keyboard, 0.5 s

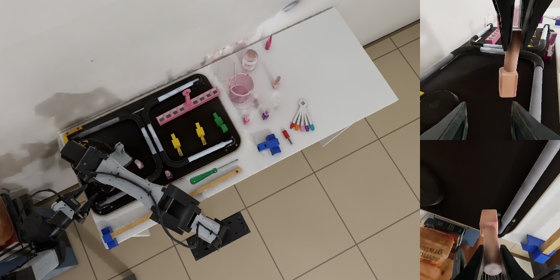R -329 1107 166, -17 98 -7, 78 9 -63, 16. L -392 1150 135, 59 20 78, 78 9 -62, 43. Camera 1249, 0 97 26, 100 0 0

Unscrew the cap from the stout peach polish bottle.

R> x7 L> x1
